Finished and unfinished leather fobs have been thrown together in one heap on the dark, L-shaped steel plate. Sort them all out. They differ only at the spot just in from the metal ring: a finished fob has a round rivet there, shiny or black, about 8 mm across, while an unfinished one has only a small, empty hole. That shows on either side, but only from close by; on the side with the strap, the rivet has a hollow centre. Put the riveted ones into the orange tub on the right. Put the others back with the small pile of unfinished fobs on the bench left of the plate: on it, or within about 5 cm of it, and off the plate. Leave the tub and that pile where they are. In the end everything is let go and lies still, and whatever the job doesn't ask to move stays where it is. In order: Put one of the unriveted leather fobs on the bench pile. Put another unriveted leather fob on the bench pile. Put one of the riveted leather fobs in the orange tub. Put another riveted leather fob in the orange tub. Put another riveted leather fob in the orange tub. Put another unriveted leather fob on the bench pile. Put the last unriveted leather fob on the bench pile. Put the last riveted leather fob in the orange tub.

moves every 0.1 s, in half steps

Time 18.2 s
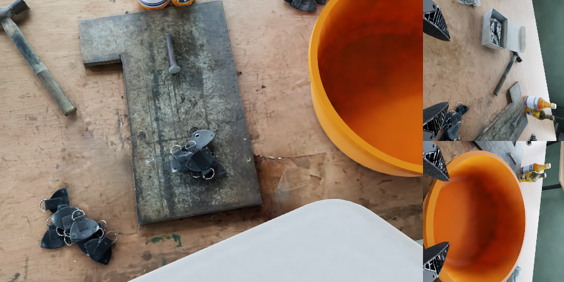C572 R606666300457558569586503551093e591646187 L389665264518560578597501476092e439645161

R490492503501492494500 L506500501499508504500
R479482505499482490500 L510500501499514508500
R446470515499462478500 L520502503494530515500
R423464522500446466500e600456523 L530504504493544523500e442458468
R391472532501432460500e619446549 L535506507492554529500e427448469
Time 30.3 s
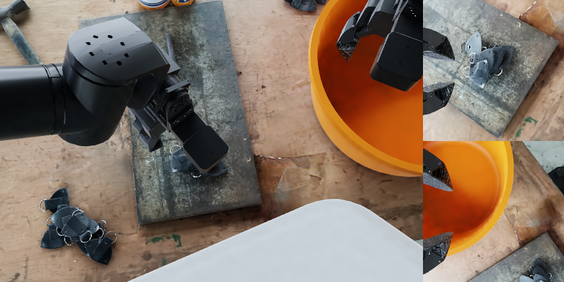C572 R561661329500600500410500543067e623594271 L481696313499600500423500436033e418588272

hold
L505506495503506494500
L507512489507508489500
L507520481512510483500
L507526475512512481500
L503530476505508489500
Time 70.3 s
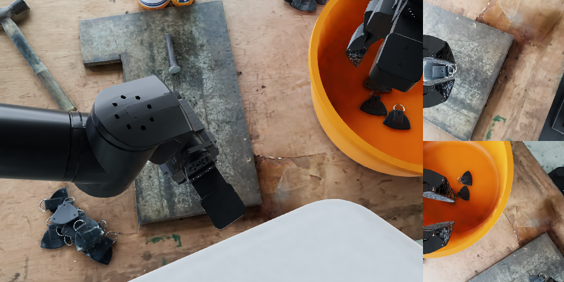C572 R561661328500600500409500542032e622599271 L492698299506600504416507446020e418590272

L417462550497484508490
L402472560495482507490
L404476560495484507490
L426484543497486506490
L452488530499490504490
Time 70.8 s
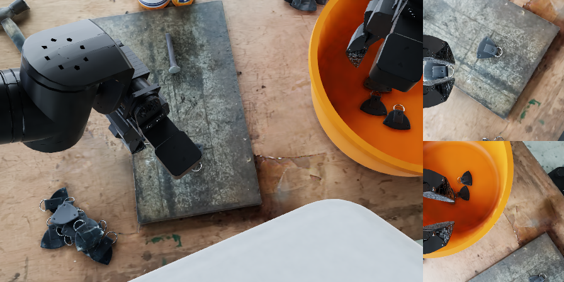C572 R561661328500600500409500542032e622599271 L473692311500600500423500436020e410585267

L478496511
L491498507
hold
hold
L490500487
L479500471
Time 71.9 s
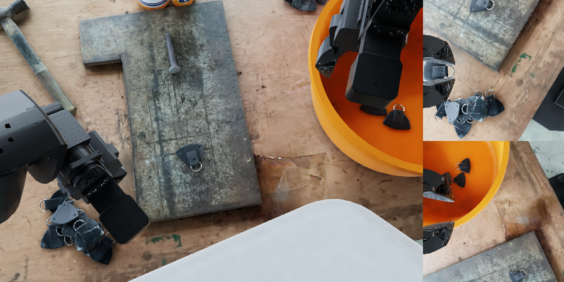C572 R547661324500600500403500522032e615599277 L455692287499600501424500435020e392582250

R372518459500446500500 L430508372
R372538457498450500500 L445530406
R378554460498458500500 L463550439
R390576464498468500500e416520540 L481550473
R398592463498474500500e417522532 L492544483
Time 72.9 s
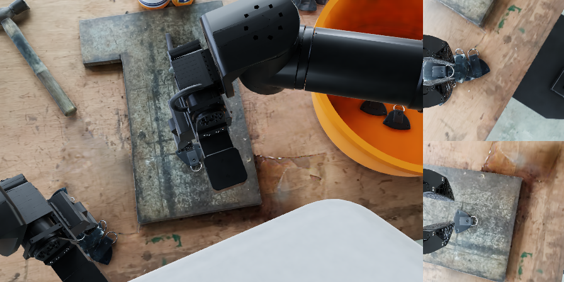C572 R495695309500600501406500467032e575613292 L445702270499600500424499435020e384586236

R466542482498492500500
R487520492
R495510493
R501504496
R501504496
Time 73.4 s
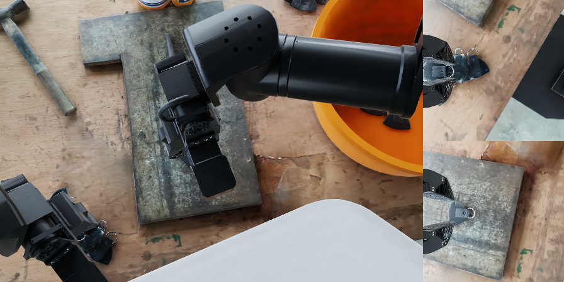C572 R492698308500600500406500465032e570615292 L445702270499600500424499435020e384586236

R501504494
R501504494
R501502496
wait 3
R501506490 L500498500500500500514
R504512482 L500498500500500500514
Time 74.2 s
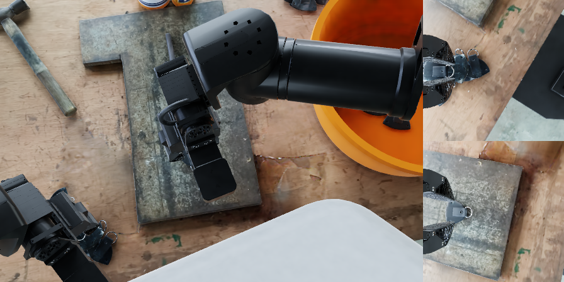C572 R492699306500600500407500464032e571616292 L445702270499600500424500435024e384586236

R507522477 L500498500500500500512
R510526473 L500498500500500500505
R507528479 L500480500
R504526488 L500462500
R502522498 L485434506
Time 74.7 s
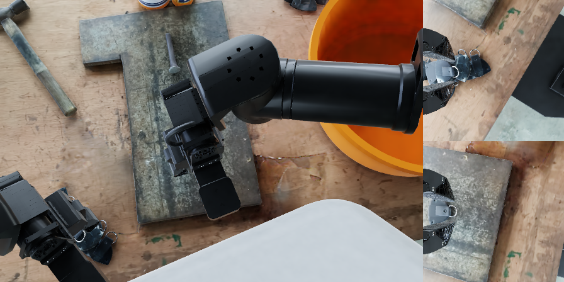C572 R494705302500600500407500464032e572619290 L444697270499600499424499435032e382585233

R502520502 L468416512
R500512502500502498492 L461436521
R500504500500502498492 L461466521
R500498500500500500470 L474488511
R500498500500500500473 L489496505
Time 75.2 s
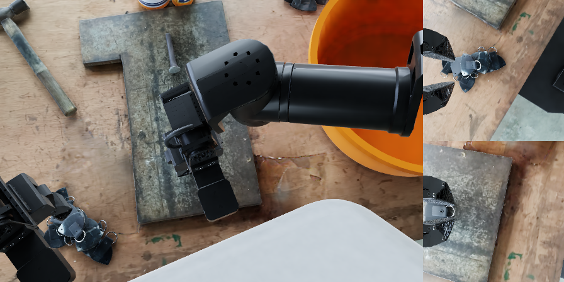C572 R494707301500600500407500464019e572620290 L437686273499600500424500435032e379583221

R502500502500500500482
R500500502500502500482
R500498502500502500482
hold
hold
R500484502
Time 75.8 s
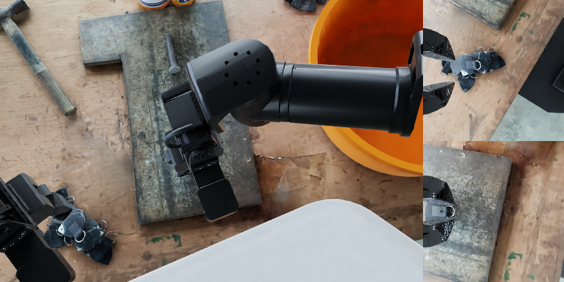C572 R494707301500600500406500465019e572619290 L437686273499600500424500435032e379583221

R500468502
R505448511500504502490
R512436518502510502490
R540442548502538500490
R564452569502560500490
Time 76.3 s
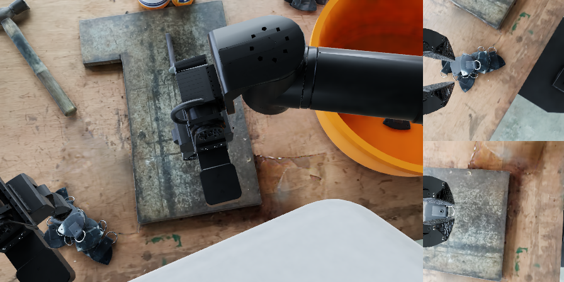C572 R500695307500600500401500483019e579616290 L437686273499600500424500435032e379583221

R580462581502568500490
R576466570500564502490
R554476551500546502490
R534484533500530500490
R513492512500514500490
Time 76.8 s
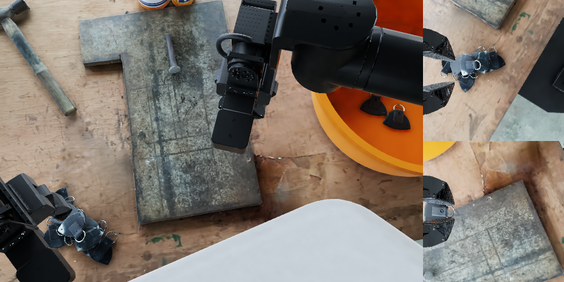C572 R514689321500600500403500525019e591614288 L437686273499600500424500435032e379583221

R504496502
hold
hold
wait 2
R508484499
R516470498
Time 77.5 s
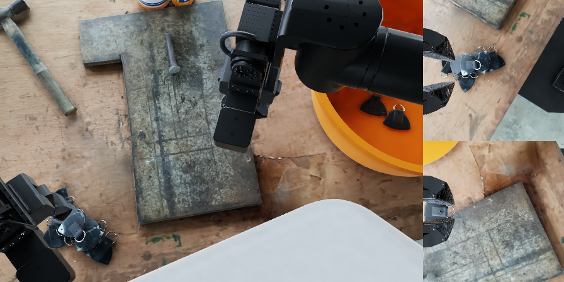C572 R515687321501600500404501526019e594613287 L437686273499600500424500435032e379583221

R533434496
R545406494
R570394503e570434485
R590396507e580428474
R620426521
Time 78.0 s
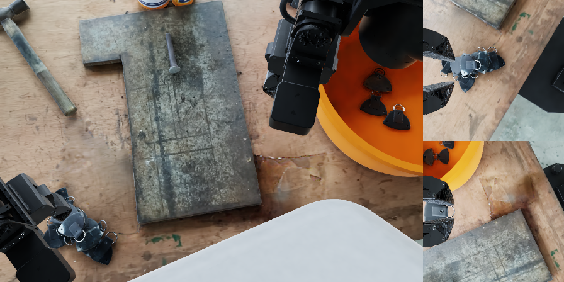C572 R533666320500600499403500526019e608602282 L437686273499600500424500435032e379583221

R629454529
R639482534
R640490540
R642498538
R642500538
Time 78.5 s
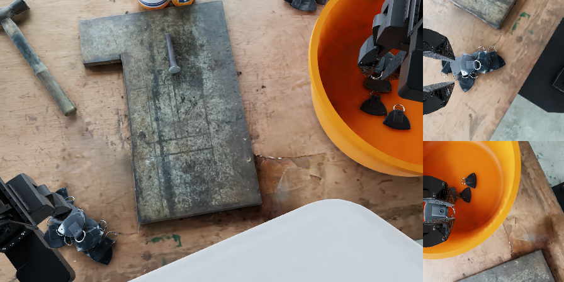C572 R568663328500600500403500525019e623595270 L437686273499600500424500435032e379583221

R634522537
R628544537
R600588525
R573620515
R540636501
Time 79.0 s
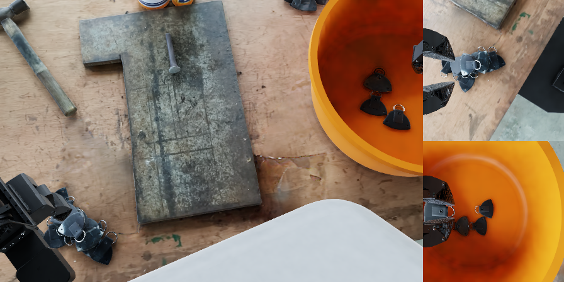C572 R592681335500600502404500526019e625597267 L437686273499600500424500435032e379583221

R525634497
R511610495e474552515
R509588493e476546511
R498562498
R501546496
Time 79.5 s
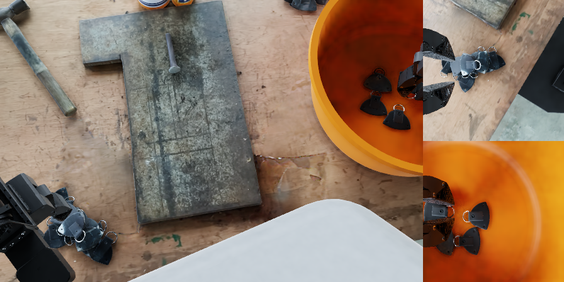C572 R595704335500600501404500527019e620606270 L437686273499600500424500435032e379583221

R498524498
R498510498
hold
hold
R500500500498500500514
R500500500498500500514
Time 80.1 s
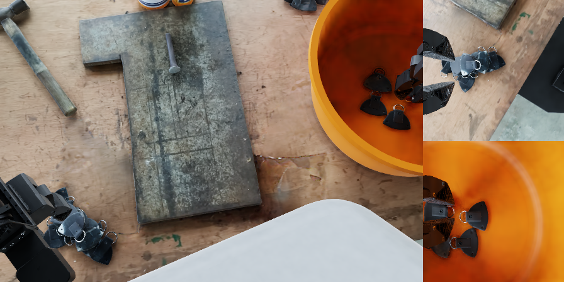C572 R595706335501600500404501527023e619607271 L437686273499600500424500435032e379583221

R498498500500498502512
R498498500500498502505
R500484500
R500468500
R494434501
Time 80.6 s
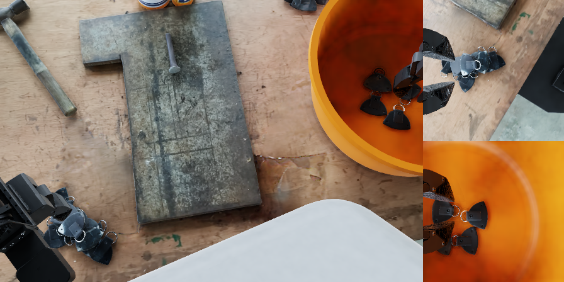C572 R595702334500600499403501526031e620605270 L437686273499600500424500435032e379583221

R492406501
R487380504
R488368502
R469366502
R456370498
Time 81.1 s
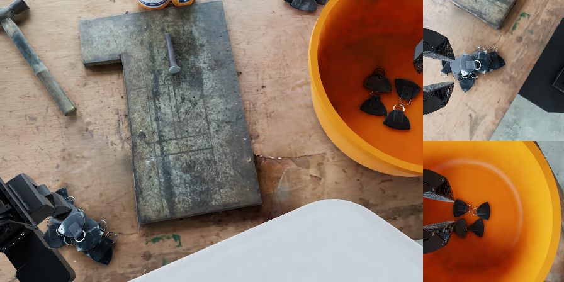C572 R591672333500600498404501527031e625597267 L437686273499600500424500435032e379583221

R417406489504510501500e504490497
R389436486504520501500e498502502
R376474474500516502500
R388492478500512502500
R421500484502508502500
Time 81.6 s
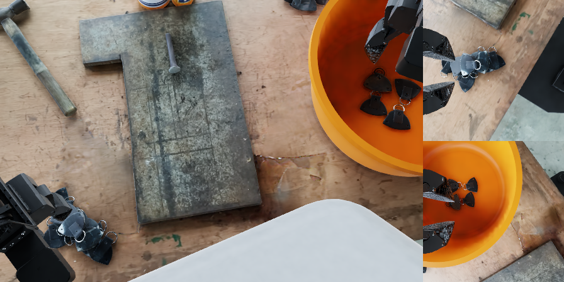C572 R566660330500600500409500541031e624597269 L437686273499600500424500435032e379583221

R447502487500504500500
R478504495
R488502496
R500502500
hold
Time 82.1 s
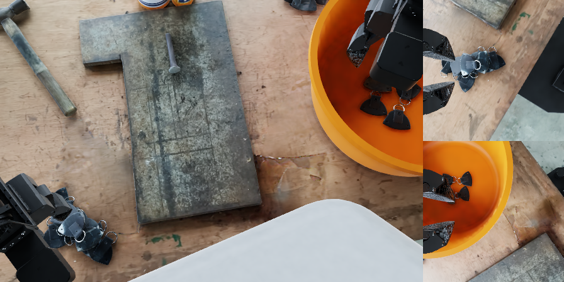C572 R561661328500600499409501542031e622598271 L437686273499600500424500435032e379583221

hold
hold
hold
hold
hold
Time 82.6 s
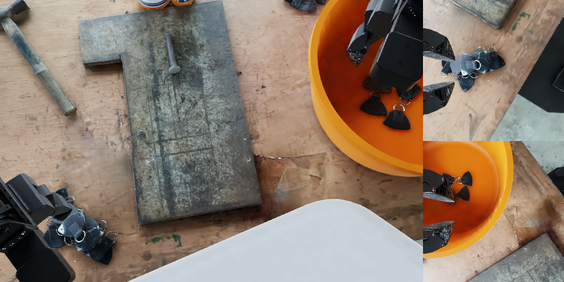C572 R561661328500600500409500542031e622598271 L437686273499600500424500435032e379583221

hold
hold
hold
hold
hold
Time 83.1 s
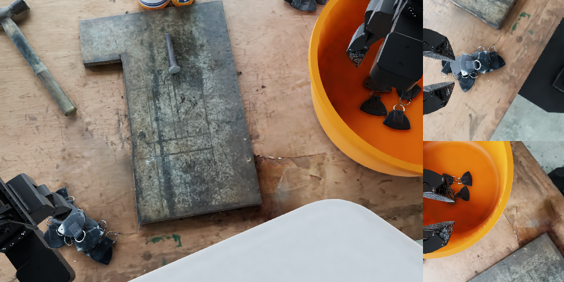C572 R561661328500600500409500542031e622598271 L437686273499600500424500435032e379583221

done
